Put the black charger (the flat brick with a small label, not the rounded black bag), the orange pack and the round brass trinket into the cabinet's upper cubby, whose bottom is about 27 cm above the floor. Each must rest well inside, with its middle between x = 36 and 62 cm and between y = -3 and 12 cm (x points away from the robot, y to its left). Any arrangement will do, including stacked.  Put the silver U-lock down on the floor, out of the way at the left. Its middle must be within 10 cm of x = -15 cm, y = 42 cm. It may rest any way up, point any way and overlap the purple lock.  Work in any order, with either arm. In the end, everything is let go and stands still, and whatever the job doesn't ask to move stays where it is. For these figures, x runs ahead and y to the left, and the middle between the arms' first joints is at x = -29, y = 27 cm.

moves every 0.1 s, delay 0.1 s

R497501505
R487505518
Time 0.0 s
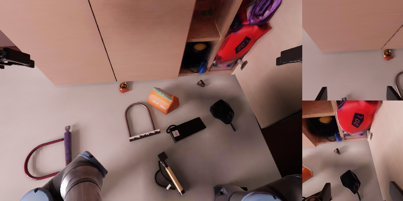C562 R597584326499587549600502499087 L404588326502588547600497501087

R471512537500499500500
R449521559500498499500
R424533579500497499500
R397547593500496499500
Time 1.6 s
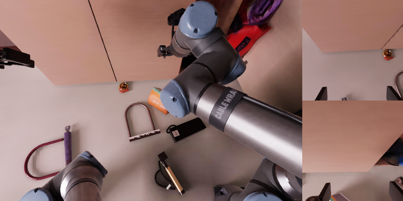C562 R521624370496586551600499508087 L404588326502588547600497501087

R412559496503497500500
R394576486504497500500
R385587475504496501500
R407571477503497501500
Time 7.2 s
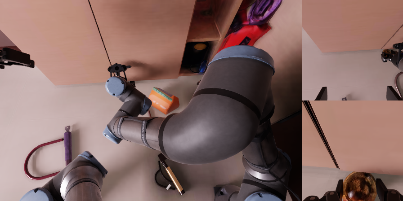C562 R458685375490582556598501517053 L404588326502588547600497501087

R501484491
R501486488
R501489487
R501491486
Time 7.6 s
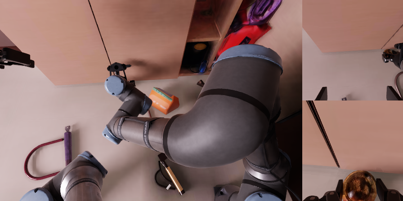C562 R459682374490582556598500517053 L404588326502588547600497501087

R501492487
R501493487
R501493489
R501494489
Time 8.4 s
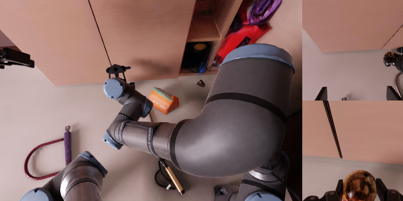C562 R459679368490582556598500517053 L404588326502588547600497501087

R501496493
R501496494
R501496494
R501496495
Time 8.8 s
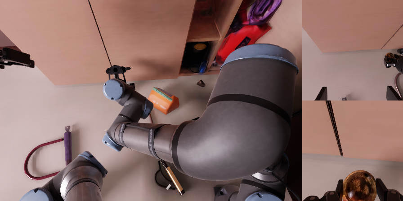C562 R459679367490582556598500517053 L404588326502588547600497501087

R501497495
R501497495
R501497495
R501497495
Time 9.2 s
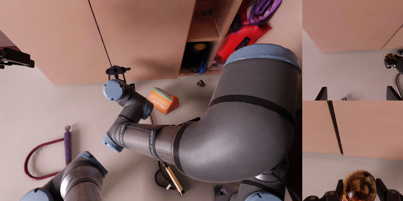C562 R460678366490582556598500517053 L404588326502588547600497501087

R501496495
R501496495
R500496495
R500497495
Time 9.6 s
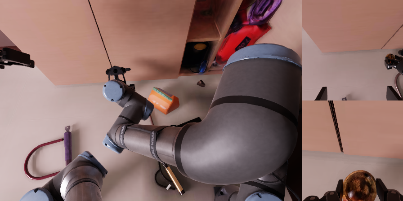C562 R460678365490582556598500517053 L404588326502588547600497501087

R500497496
R501497496
R501498497
R501498498
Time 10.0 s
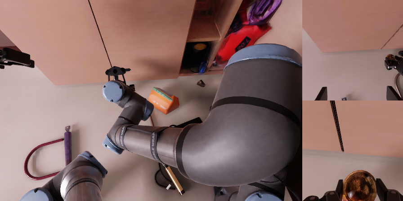C562 R460677364490582556598500517053 L404588326502588547600497501087

R501498499
R500498499
hold
hold
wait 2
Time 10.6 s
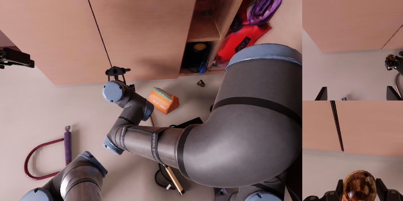C562 R460677364490582556598500517053 L404588326502588547600497501087

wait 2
R509494503
R533475509502501503490
R569450516504503506490
R608425520507504510490
R596434517507504509490
R620424512509504511490
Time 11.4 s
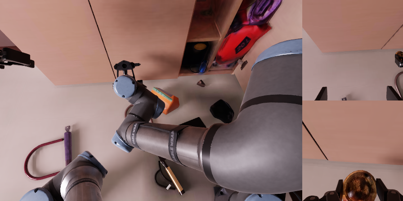C562 R473667367488580559599504516053 L404588326502588547600497501087

R591445506507503508490
R612439499510504509490
R623438491511504509490
R600451491510503507490
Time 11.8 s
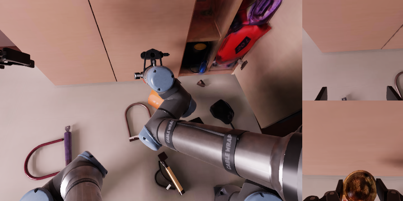C562 R498651369483575564599511513053 L404588326502588547600497501087

R599455486510503507490
R578467486508503505490
R555478489506502503490
R535486493504502502490
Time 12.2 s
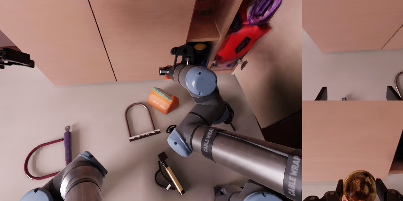C562 R522640367481568571598515511053 L404588326502588547600497501087

R519493496
R510497498
R505499500
R503499500
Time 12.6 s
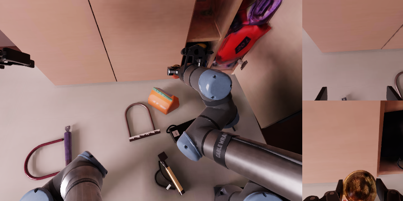C562 R528637365481566573598516511053 L404588326502588547600497501087

hold
hold
hold
hold
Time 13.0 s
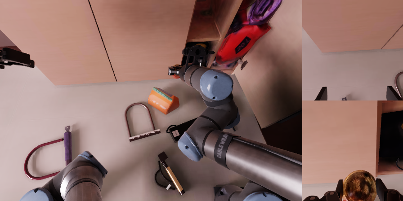C562 R529637365481566573598516510053 L404588326502588547600497501087

R506493507502500499490
R525473524507500497490
R552447545514501494490
R579423560521503490490
R569433550518503491490
R577429548519504489490
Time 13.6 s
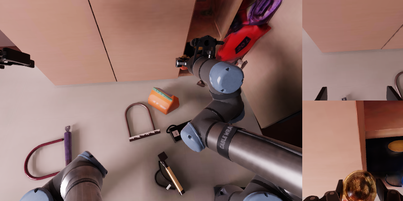C562 R539627374484559579599511511053 L404588326502588547600497501087

R567441536516504490490
R550456526511503492490
R533471516507502495490
R518484509504501497490
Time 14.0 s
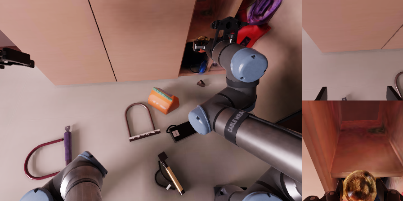C562 R555613384491549587600502509053 L404588326502588547600497501087

R508491504
R503495502
R501497501
R500498501
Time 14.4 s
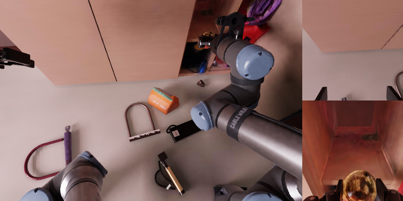C562 R559610385493547588600500508053 L404588326502588547600497501087

hold
hold
hold
hold
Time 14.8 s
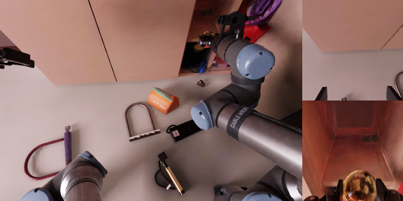C562 R559610386493547588600500508053 L404588326502588547600497501087

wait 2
R499502505
R498503511
R498503516
R499503519
R499503521
R499503522
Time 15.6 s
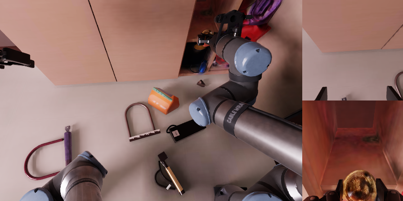C562 R558611389493547588600500508053 L404588326502588547600497501087

R499503523
R499503523
R499503523
R499503523
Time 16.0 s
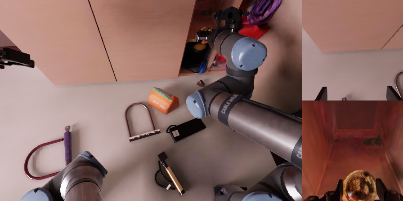C562 R557611394493547588600500508053 L404588326502588547600497501087

R499503523
R499503523
R499503523
R499503523
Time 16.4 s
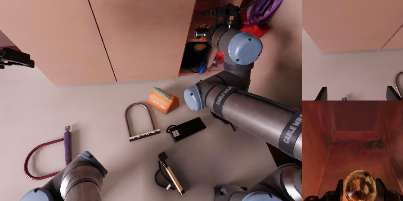C562 R557612399493547588600500508053 L404588326502588547600497501087

R499503523
R499504523
R499504523
R499504523
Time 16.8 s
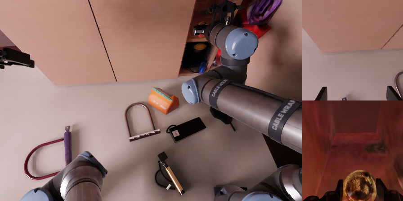C562 R556613405493547588600500508053 L404588326502588547600497501087

R499505523
R499506522
R499508520
R499510518
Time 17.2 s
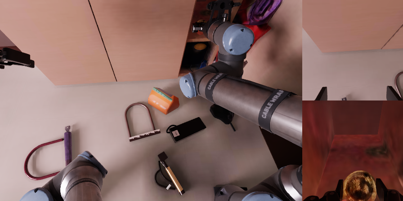C562 R556614410493547588600500508050 L404588326502588547600497501087

R500510514500500500460
R500511511499500500460
R500512507499500500531
R500510503498500499540
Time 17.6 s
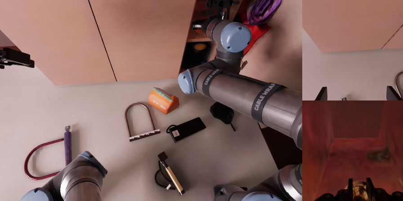C562 R556613414492545589600501508017 L404588326502588547600497501087

R501511502498500499540
R500500500500500500540
R500500500500500500540
R500499500500500500537
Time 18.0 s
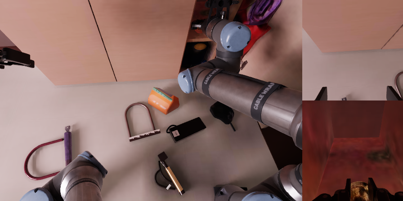C562 R555614414492546589600501508037 L404588326502588547600497501087

R500498500500500500522
R500498500500500500523
R500498500500500500511
hold
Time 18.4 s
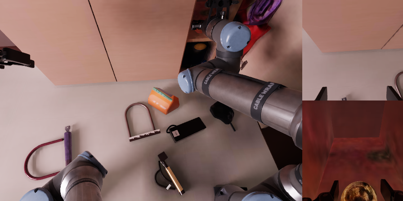C562 R555614414492546588600501508066 L404588326502588547600497501087

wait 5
R501500494
R501500489
R502501484
R501501480
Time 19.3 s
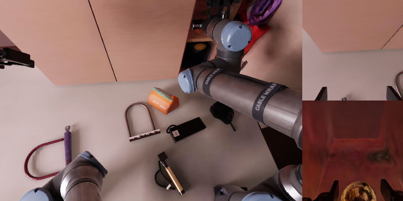C562 R556613413492546589600501508066 L404588326502588547600497501087

R502501478
R502501478
R502501477
R502500477
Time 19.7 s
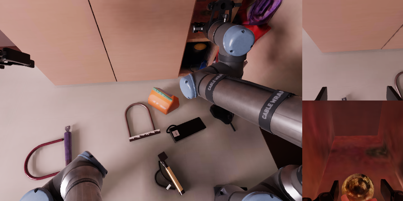C562 R556613409492546589600501508066 L404588326502588547600497501087

R502500477
R501500478
R501501482
R501501484
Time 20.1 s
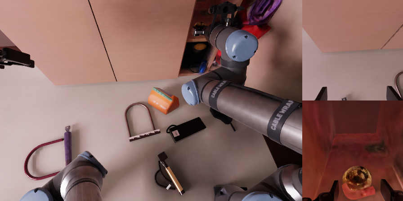C562 R556613403492546589600501508066 L404588326502588547600497501087

R501501484
R501501486
R501499486
R501498487
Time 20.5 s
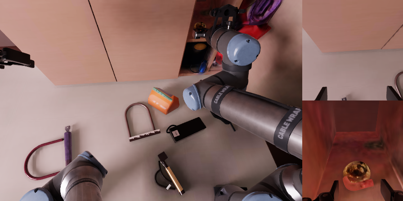C562 R557613400492546589600501508066 L404588326502588547600497501087

R501497488
R501497489
R501495488
R501492487
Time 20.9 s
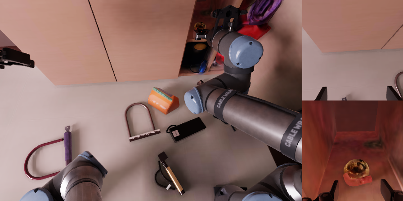C562 R557612397492546589600501508066 L404588326502588547600497501087

R501490485
R501488484
R501491488
R501494491
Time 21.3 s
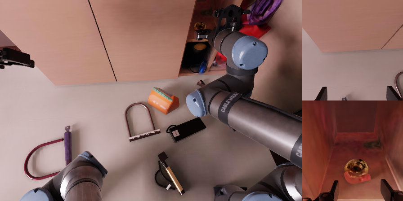C562 R557609394492546589600501508066 L404588326502588547600497501087

R501497495
R500500497
hold
hold
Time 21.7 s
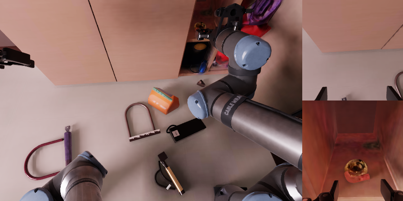C562 R557607392492546589600501508066 L404588326502588547600497501087

hold
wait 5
R500501499500499499500
R500505496499497496500
R499511490497493491500
